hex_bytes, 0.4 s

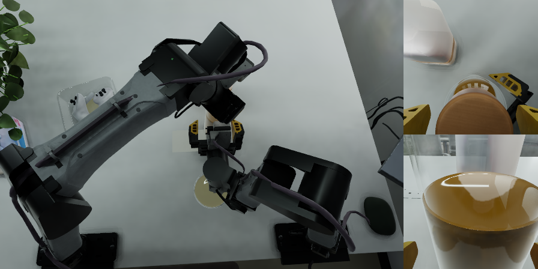R 54 647 267, -5 12 99, 100 -2 5, 93. L 57 515 282, 34 88 33, 69 1 -72, 73. Camera 719, 2 94 34, 100 -3 0

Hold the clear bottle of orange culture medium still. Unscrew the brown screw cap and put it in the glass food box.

7F080F7F97FF7F87F20A980080080080080080044C
